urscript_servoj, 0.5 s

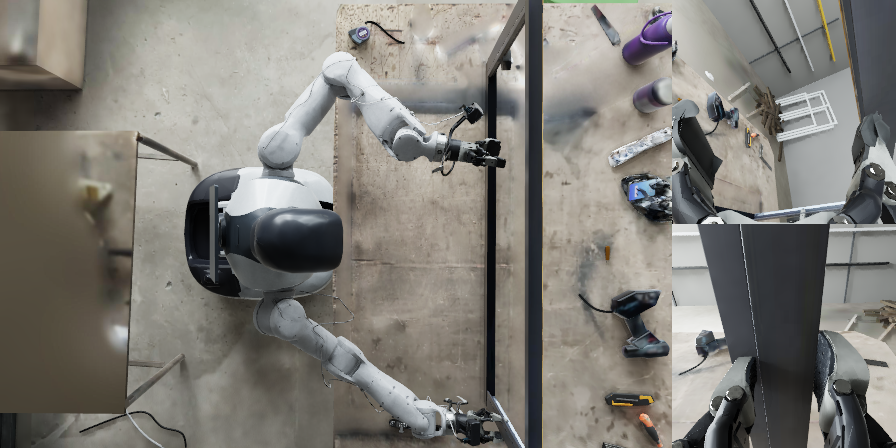R joints -35 -57 108 -47 -76 -34 -3, 672 -585 323, 97 -2 26, -2 -100 0, 41. L joints 3 -38 -37 -108 -66 39 32, 602 199 556, 98 -16 9, -14 -39 91, 105. Camera 202 8 1964, -2 1 -100, 100 0 -2
servoj([-0.6194, -0.9932, 1.8804, -0.8148, -1.3231, -0.5944, -0.0449]) # right
rq_move(169) # right
servoj([0.0467, -0.6707, -0.6531, -1.8927, -1.1529, 0.6858, 0.5517]) # left
rq_move(32) # left

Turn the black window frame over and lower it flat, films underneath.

rq_move(255) # right
servoj([0.1693, -0.2957, -0.4795, -1.9059, -0.7536, 0.4136, 0.3072]) # left
